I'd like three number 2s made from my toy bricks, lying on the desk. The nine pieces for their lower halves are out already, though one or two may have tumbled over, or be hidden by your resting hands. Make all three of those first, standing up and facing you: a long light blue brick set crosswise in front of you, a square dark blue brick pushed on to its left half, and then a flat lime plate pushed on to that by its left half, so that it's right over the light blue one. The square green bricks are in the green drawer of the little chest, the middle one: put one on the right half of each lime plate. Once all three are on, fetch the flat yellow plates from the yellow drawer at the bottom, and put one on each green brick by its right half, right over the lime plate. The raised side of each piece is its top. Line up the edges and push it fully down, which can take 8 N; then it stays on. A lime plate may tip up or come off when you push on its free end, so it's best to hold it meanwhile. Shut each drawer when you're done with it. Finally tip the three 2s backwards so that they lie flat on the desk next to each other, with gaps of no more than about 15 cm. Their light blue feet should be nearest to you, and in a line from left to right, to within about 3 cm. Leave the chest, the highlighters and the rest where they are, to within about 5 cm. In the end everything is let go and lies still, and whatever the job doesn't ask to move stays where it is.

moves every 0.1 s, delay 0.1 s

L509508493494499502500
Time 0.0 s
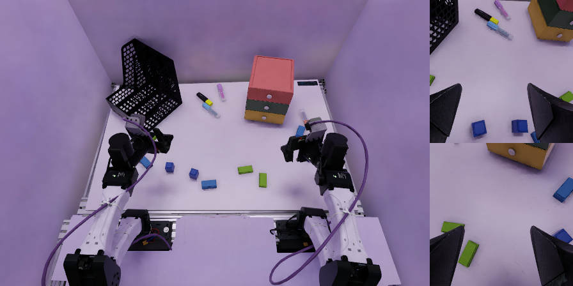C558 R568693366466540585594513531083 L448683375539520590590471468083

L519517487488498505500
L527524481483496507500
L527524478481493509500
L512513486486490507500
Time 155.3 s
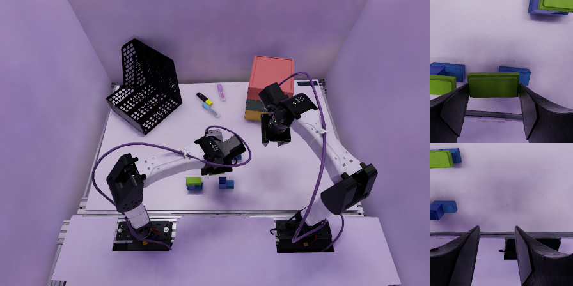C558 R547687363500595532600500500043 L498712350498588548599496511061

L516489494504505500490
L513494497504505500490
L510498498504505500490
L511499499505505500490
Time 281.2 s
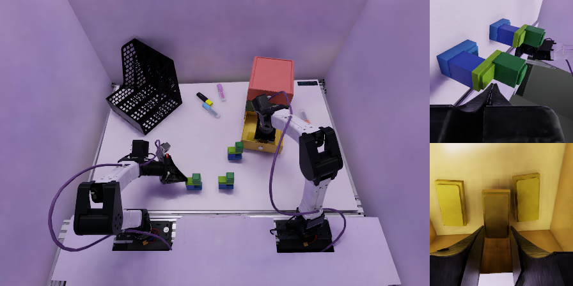C558 R549727392510594534597498477030 L468718344587546516545411510000

R492455494504501501490
R492455493504501501490
R489453490504497501490
R487450487504493501490
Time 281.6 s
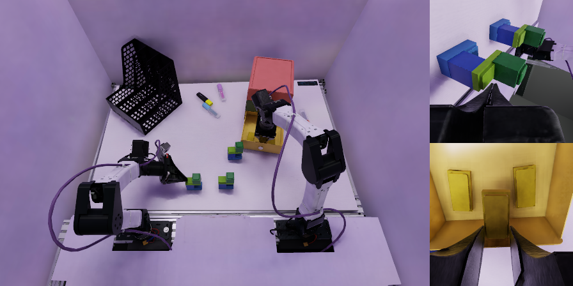C558 R548719390510594534598498478030 L468718344587546516545411510000

R480450485504486502490
R473453482504479502490
R467458479503474502490
R464461478503472501490
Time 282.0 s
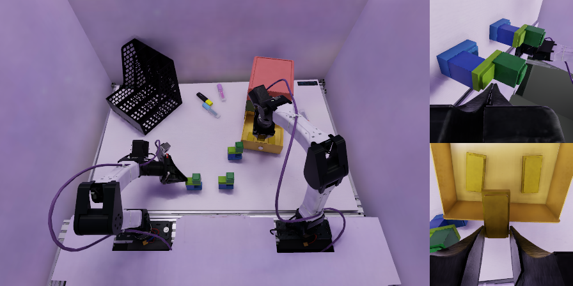C558 R543710386505593536599499490030 L468718344587546516545411511000

R462465478503472502490
R462468478503471502490
R462471478503471503490
R461473477504471503490
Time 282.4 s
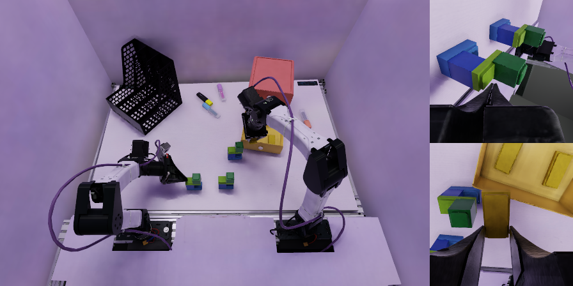C558 R533705380495594535599499517030 L468718344587546516545411511000

R460475477504471503490
R459477477504471504490
R458478478504471504490
R458479479504472504490
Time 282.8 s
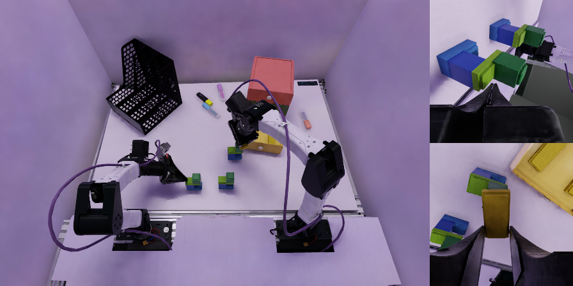C558 R522704373486594532590499543030 L468718344587546516545411511000

R458481479504472504490
R457484479504471504490
R458488478503471503490
R457490479502471503490
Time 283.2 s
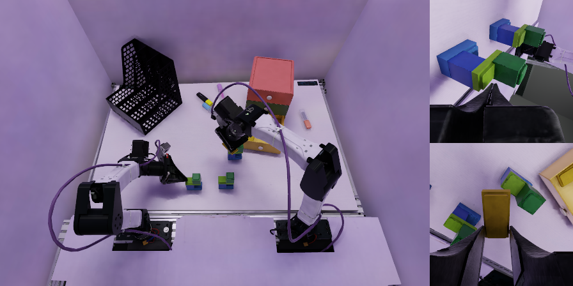C558 R511701367476593529576499565030 L468718344587546516545411510000

R455492479501471503490
R455493479501471503490
R457493477501471502490
R458493476501471502490
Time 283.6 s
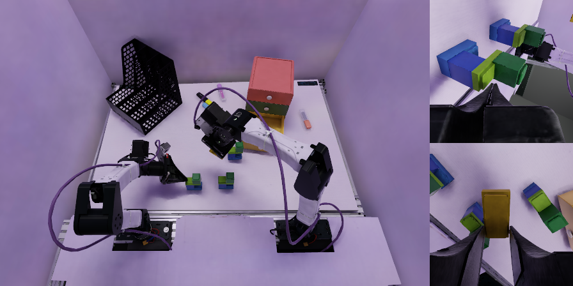C558 R500701361468592522556500583030 L468718344587546516545411510000

R458492475501470502490
R458492475500470502490
R460494475500471502490
R464495477500474502490
